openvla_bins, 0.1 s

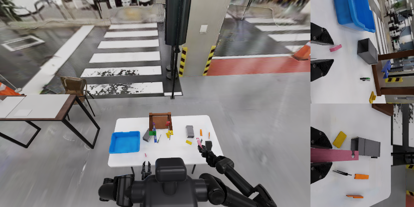R 440 416 1217, 1 -8 100, 100 -4 -1, 26. L -85 587 1247, -2 -54 84, 99 11 10, 27. Camera 1376, -3 -65 -76

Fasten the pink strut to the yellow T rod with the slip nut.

128 128 128 128 128 128 0 128 126 131 129 124 115 69
